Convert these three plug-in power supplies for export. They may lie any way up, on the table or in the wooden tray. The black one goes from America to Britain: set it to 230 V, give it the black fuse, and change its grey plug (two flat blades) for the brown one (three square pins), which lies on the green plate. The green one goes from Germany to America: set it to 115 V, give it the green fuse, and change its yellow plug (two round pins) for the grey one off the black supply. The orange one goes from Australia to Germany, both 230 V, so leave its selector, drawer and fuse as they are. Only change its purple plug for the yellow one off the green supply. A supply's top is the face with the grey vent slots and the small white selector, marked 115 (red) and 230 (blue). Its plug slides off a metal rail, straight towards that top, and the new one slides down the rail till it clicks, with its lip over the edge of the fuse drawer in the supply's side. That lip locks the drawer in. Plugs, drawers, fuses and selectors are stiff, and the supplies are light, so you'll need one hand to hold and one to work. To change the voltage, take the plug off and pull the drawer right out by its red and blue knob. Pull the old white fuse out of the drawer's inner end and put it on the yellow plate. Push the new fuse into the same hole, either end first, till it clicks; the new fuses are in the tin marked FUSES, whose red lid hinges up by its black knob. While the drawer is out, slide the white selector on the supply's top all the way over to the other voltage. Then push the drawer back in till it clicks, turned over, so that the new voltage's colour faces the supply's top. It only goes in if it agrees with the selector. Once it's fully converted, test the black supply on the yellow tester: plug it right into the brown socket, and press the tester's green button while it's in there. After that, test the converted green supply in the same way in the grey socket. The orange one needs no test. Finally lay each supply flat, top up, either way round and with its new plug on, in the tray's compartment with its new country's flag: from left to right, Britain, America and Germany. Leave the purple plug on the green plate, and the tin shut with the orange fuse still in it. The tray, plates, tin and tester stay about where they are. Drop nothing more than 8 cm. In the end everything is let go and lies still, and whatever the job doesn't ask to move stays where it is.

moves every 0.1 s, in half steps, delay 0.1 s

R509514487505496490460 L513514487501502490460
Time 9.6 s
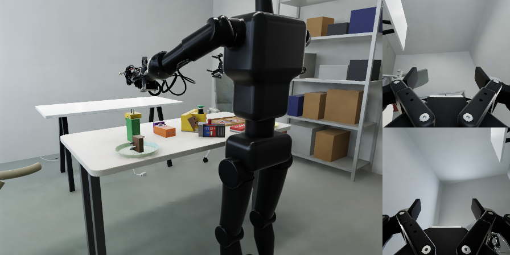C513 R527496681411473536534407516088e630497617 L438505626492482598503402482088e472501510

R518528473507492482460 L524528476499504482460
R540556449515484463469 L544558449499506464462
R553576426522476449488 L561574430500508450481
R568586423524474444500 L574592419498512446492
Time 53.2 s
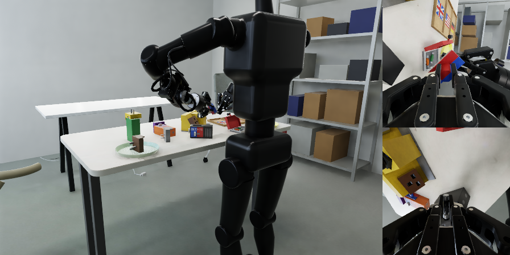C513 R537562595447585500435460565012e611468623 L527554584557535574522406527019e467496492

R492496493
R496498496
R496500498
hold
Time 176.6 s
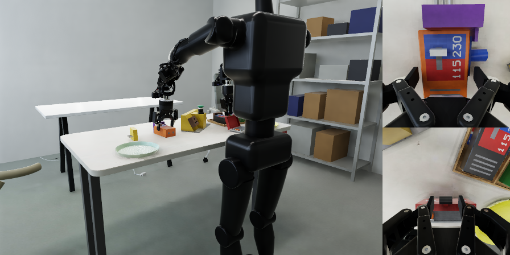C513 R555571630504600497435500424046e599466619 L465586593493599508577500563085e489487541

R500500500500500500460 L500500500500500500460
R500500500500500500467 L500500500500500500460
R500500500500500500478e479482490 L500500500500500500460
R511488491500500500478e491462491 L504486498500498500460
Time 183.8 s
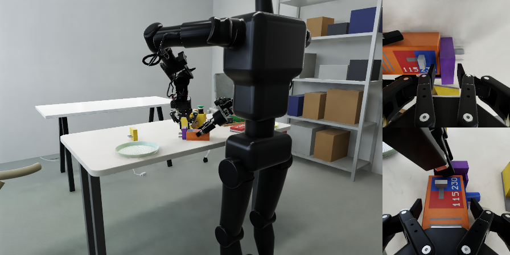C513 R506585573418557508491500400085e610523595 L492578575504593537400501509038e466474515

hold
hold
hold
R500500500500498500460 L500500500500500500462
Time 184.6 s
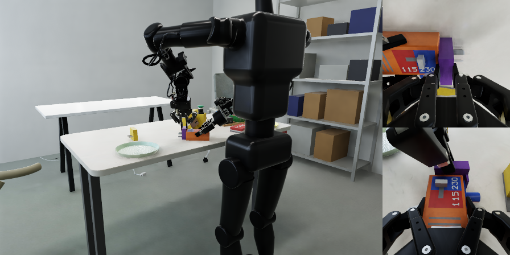C513 R505585572418557507492500400069e610523595 L492578575504593537400500509022e466474515

R500500502500500500460 L502500500500500500479
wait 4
R500504502 L502500500
R500508502 L504498500502500502490
R502508502 L506492500
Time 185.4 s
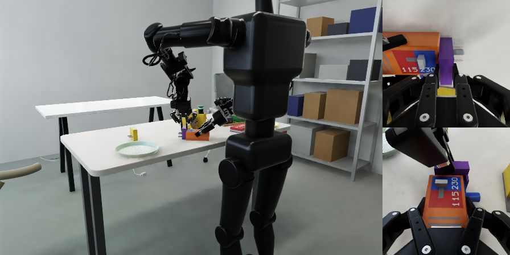C513 R505585573418557507492500400069e610523595 L492578575503593537400499509022e466474516

R504508500 L508484499500500502490
R504506500 L508468499
R504508500 L508456501
R504508500e509508491 L506442500
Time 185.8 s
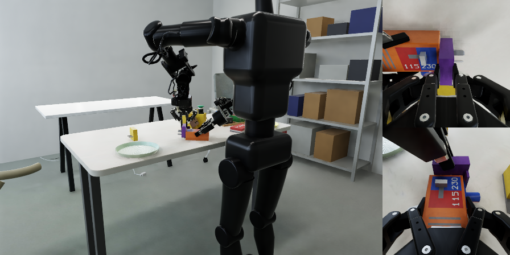C513 R505584573418556507492500400069e610523595 L492574575500593537400497508022e466472515

R504508500e509508491 L504432502
R506508498 L473444480508510507490
R506506498 L445464456515516513490
R504506498 L411488421511512513490
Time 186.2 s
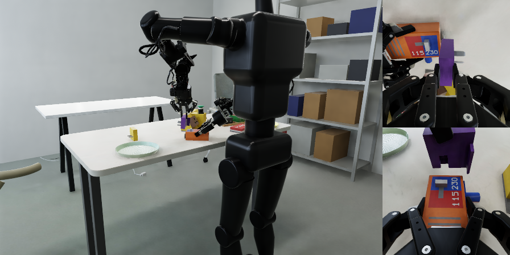C513 R505585573418556507492500400069e611524594 L490563572501591541401494515022e464464507

R504504498 L401496405509508511490e493472377
R504502498 L391506392502498504490
R504500498 L398512390496494498490
R504500498 L391512394494488496490
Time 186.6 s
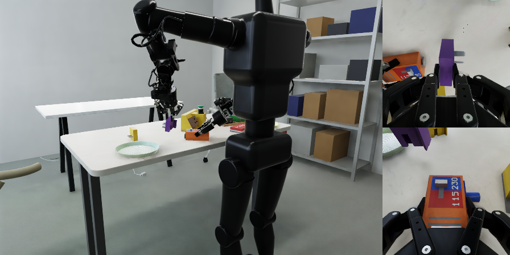C513 R505585573418557507491500400069e611524594 L472563554500589545403490521022e463459486

L394516390491484491490
L397516396490484493490
L405516403490486493490
L433522427492490495490
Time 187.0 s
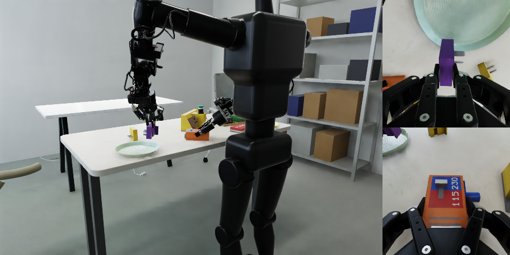C513 R505585573418557507491500400069e611523594 L453566533503592540401498514022e466457473

L451528450494494498490
L480536474
L489542485
L499540492
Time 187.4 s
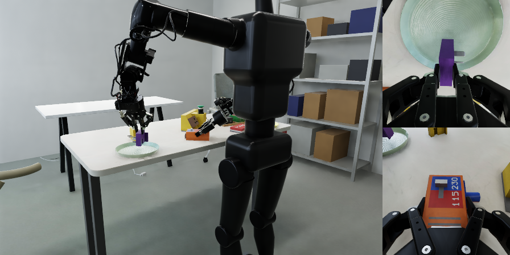C513 R505585573418557507491500400069e611523594 L445572525504593538401500511022e465460474

L498536494
L498520496
L498508496e500508494
L498504494e501504490
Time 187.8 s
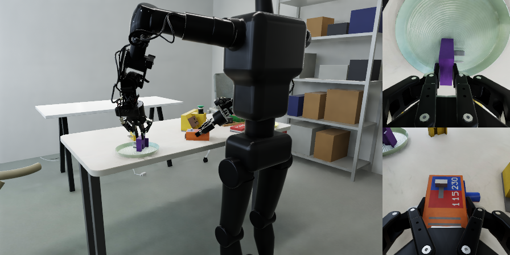C513 R505585573418557507491500400069e611523594 L445577525504593538401500511022e464463478

L499502490
L499502490
L499502490
L499502492
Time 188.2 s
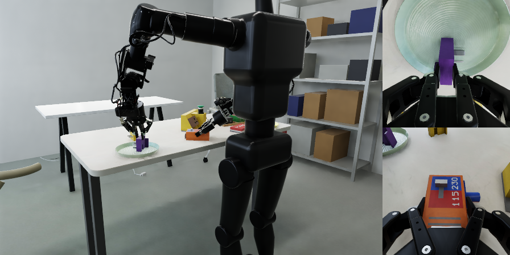C513 R505585573418557507491500400069e611523594 L445577525504593538401500511022e464463477

L498502494
L500502496
L500502496
L500502496
L500502496
L500502496
L500502496
L500502496
L500502496
L500502496
L500502496
L500502496498500500521
L500502496498500500521
L499476490500500500517
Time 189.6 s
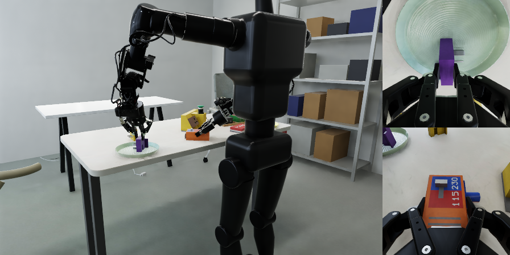C513 R505585573418557507491500400069e611523594 L445578524504593536401500510031e464463476

L497448488
L488434495504494502500
L485432509504490502500
L473456564506476502500
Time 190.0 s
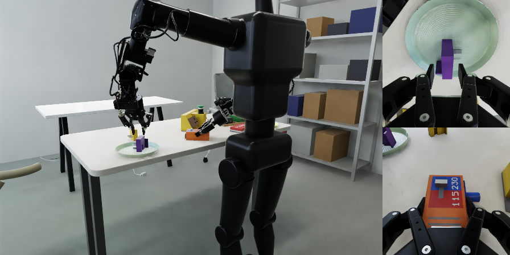C513 R505585573418557507492500400069e611523594 L445569520503594535400501508041e466459471

L462482612508462503500
L466496642506460500500
L463500650504458500500
L468500644506462500500
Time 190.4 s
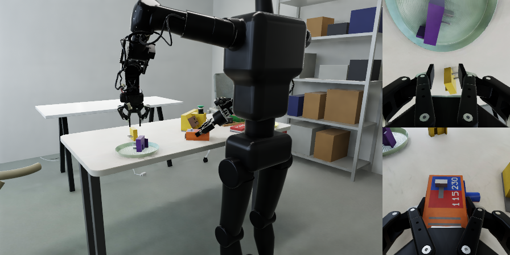C513 R505585573418557507492500400069e611523594 L436566541491592537402500478041e464460480

L470502632504464500500
L481502593502474500500
L493498566504486500500e501522544
L496500530502494500500
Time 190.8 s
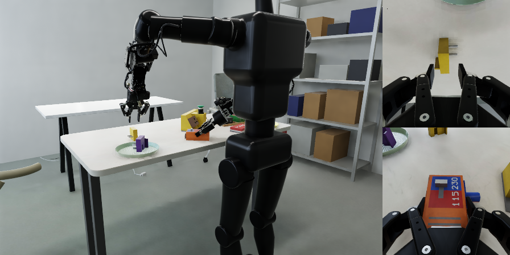C513 R505585573418557507492500400069e611523594 L430566562482592536410500456041e462466497

L501498516
L502498506
L502496506
L502496506
L500496506
L500496506
L500498504
L500498504
hold
L497516508
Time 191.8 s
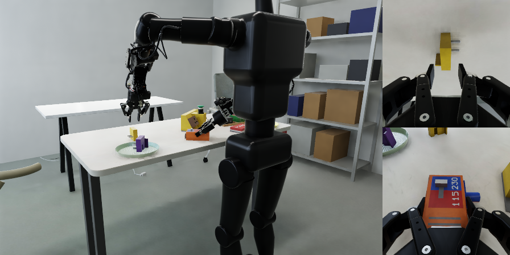C513 R505585573418557507492500400069e611523594 L430566565482591536411500454041e462468499

L495536512
L495550512
L493552512
L495544510
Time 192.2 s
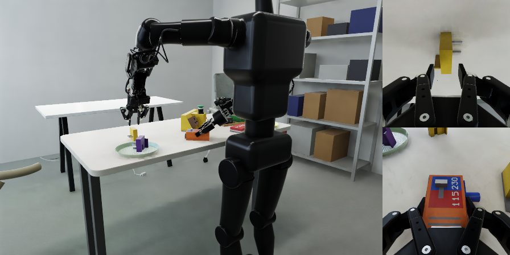C513 R505585573418557507492500400069e611523594 L429573568482591537411501454041e463472503

L497536508
L498520504
L500510498
L500504496
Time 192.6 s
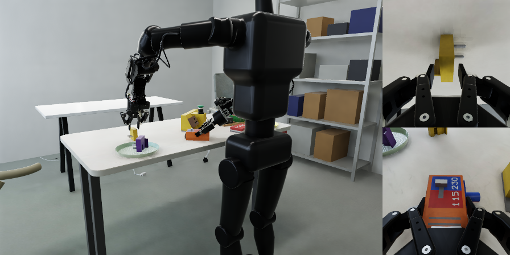C513 R505585573418557507492500400069e611523594 L428578570482591537411501454041e464477507

L500504496
L500502496
L500502496
L500502496
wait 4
L500500500500500500460
L500500500500500500460
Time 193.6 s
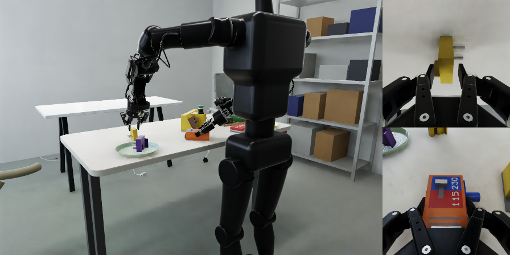C513 R505585573418557507492500400069e611523594 L428578569482591536411500454035e464477507

L500500500500500500472
L500500500500500500479
L500480500500500500479
L500458500500500500478
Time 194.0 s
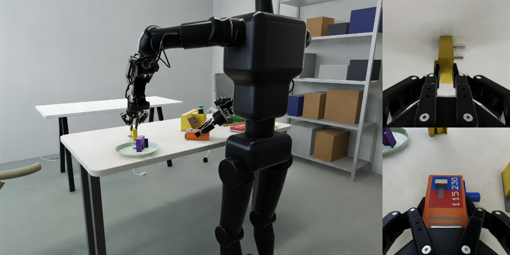C513 R505585573418557507492500400069e611523594 L428578569482592536411500455022e463476506

L526446508502508500490
L555448512502514500490
L597460517502526500490
L621468521502532500490
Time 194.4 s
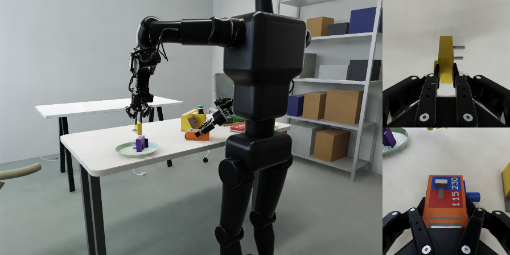C513 R505585573418557507492500400069e611523594 L437570570484592537408500462022e462469503

L637474518502536498490
L637474518502536500490
L639476518500536500490
L641474522500538498490
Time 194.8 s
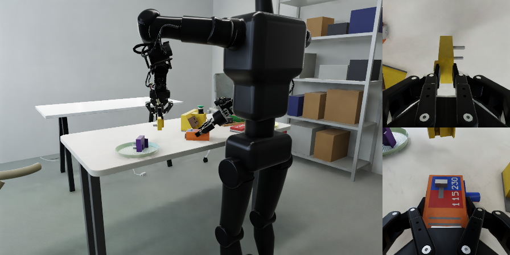C513 R505585573418557507492500400069e611523594 L464565572494592539401499485022e463465502

L623478521502532498490
L605484518502528500490
L569506511502518500490
L543522509502510498490
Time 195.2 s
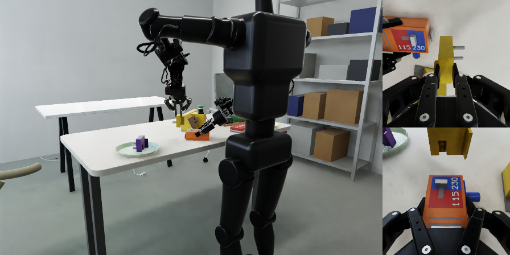C513 R505585573418557507492500400069e611523594 L486562575502591540400500506022e464464507

L522534502
L512536501
L510524501
L514514499
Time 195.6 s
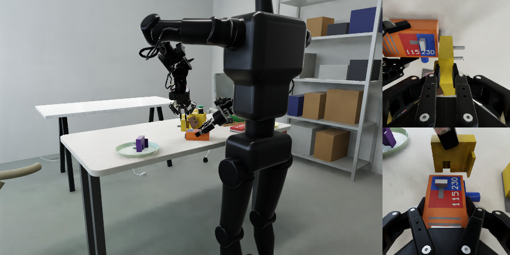C513 R505585573418557507492500400069e611523594 L491568576504591541400500509022e465468511

L510514501
L508520501
L504522500
L504520500
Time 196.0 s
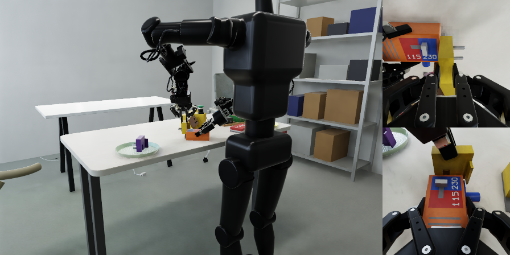C513 R505585573418557507492500400069e611523594 L492571576504591541400500509022e465470512

L504510500
L504504500
hold
hold
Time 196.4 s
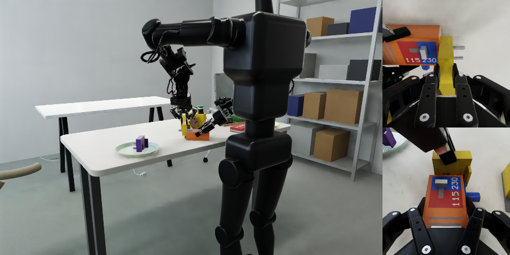C513 R505585573418557507492500400069e611523594 L492573576504591541400500509022e465472513

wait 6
L502510500
L502520500
L502524500
L500522500
L500518500
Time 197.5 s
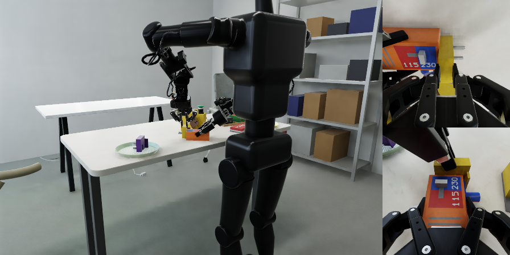C513 R505585573418557507492500400069e611523594 L492577576504591541400500509022e466474514

L500516500
L500510500
L500510498
L500510498
L500510498
L500510498
L500510498
L500510498
L500510498
L500510498
L500510498
L500510498
L500510498
L500510498
L500506498498500500517
L500502498498500500517
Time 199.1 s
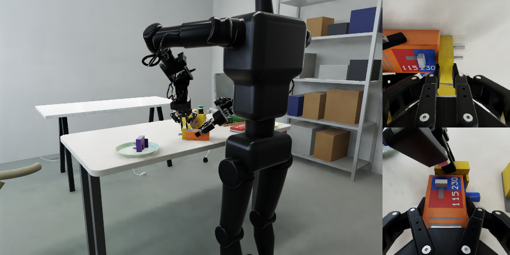C513 R505585573418557507492500400069e611523594 L492578576504591541400500509023e466475514

L499482492498500502513
L495462488
L476440474
L457428463
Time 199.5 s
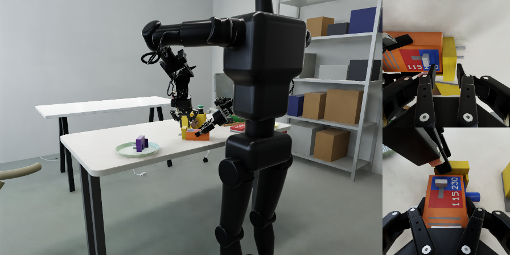C513 R505585573418557507492500400069e611523594 L493574573505592539401501510037e465471511

L421430452
L398434447
R512478499 L394442446502494502500
R526456498 L403446453504494502500
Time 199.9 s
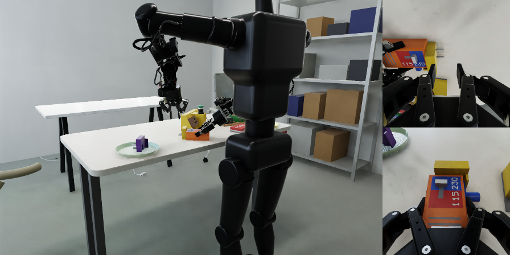C513 R506584572419558507492500400069e612523595 L479561563506592539401501511037e463461495

R546438529500504502490 L426460469502496502500
R562432557500508500490 L447472480
R582440588500512496490e600466533 L472486492
R589446599500512496490e610454528 L486494497
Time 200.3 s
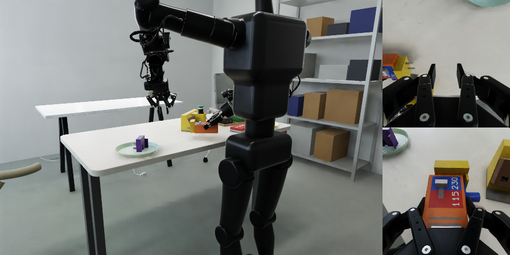C513 R518575578421561507490499400069e623518601 L468555556505592540401501510037e464456483

R596454611500516494490 L494496500
R594454613502516494490 L494496502
R592456617502520496490 L494498502
R590458619502522498490 L496498502
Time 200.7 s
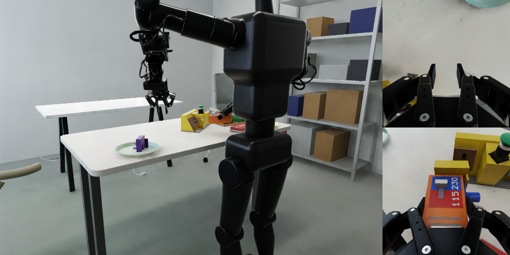C513 R538567597426565514481498402069e644506606 L467555556505592540400501510037e464456483

R590462619504524498490 L496498500
R589464623504526498490
R587466623502526498490 Le501488508
R587466627504528498490 Le501488510
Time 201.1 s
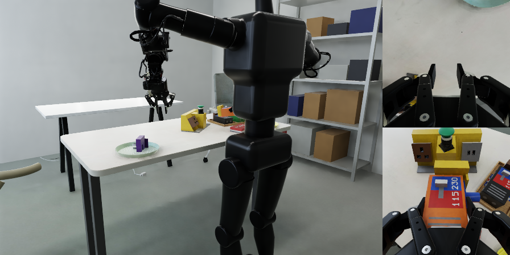C513 R557562619431568524465497406069e658489607 L466555556504592540400501509037e464456483

R585472628506530498490 L502498504
R583476628506530500490
R579484630508532503490
R575488632508534503490
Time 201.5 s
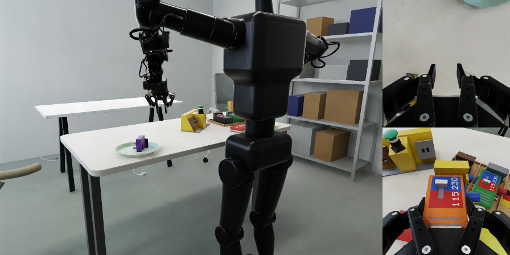C513 R575559643438569538446498416069e665478604 L466554556504592540400500509037e464454483

R565500629510534505490
R559506635514534507490
R545524630511536509490
R537532629513536511490
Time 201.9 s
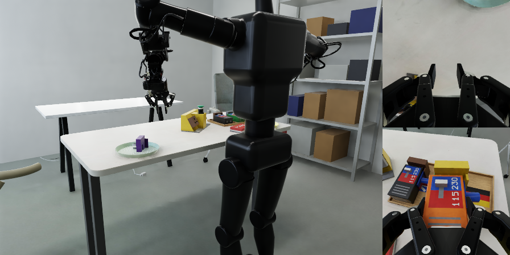C513 R590562668449566555427501432069e664480604 L466554556504592540400501509037e464454484

R523528606513528511490
R514524583511522509490
R504524554507514509490 Le502490506
R499524536508510507490 Le501490508
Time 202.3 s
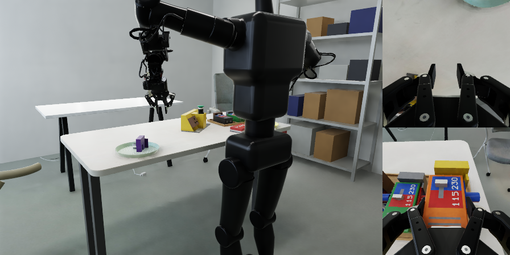C513 R597571686457560568416500446069e658492606 L466555556504592540400501509037e464454484

R496524524506506504490
R493526516
R493526512
R493526510
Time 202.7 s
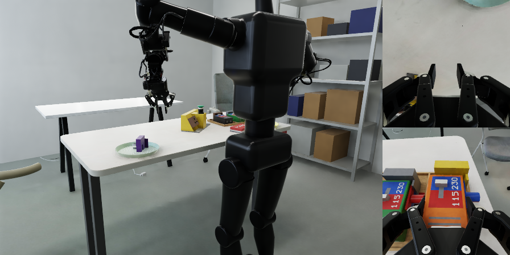C513 R597579689459559569414500449069e653499606 L466554556504592540400501509037e464453485

R495520510
R495516512
R493502512
R496498506
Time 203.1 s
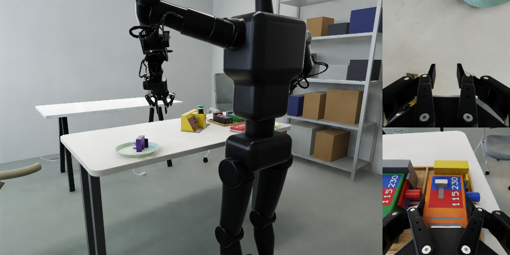C513 R597584690458558570414500449069e650503606 L466554556504592540400501509037e465453485

R496498504
R496498504
R496498502
R496498502
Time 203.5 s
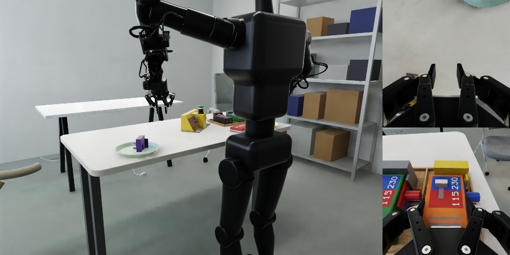C513 R597584690458557570414500449069e649503606 L466554556504592540400501509037e465453485

R496498502
R496498502
R496498502
R496498502
R496498502
R496498502
R496498502
R496498502502500500514
R498498502502500500510
R500476494500500500508
R509452491
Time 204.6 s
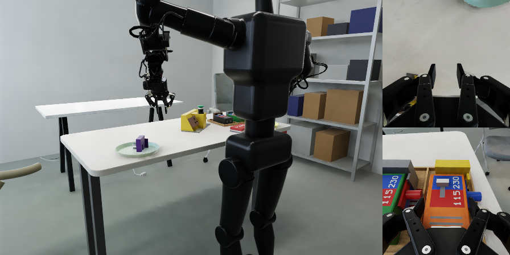C513 R596584689458558570414500449078e650502606 L466554556504592540400501509037e465453485

R517412483500500498500
R524386476496500496500
R522380479490500493500
R517388485487500491500
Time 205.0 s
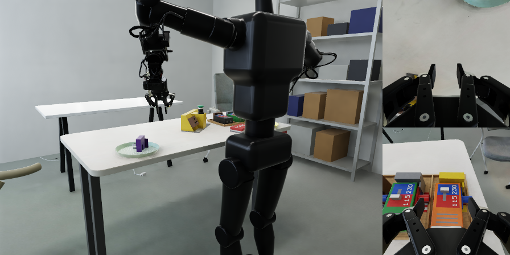C513 R599567684460562567414499449078e660489605 L466554556504592540400501509037e465453485

R508414495492500493500
R506438500496500496500
R502472500
R499482508
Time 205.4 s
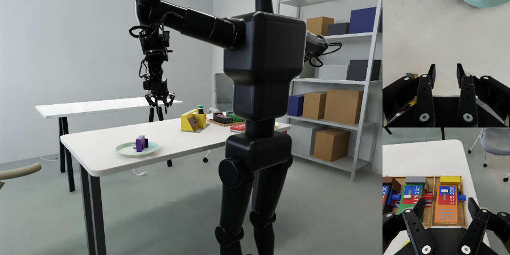C513 R601554682463569562414499449078e665476604 L466554556504592540400501509037e465453485

R500494504
R500494504
R500494504
R500494504
R500496502
hold
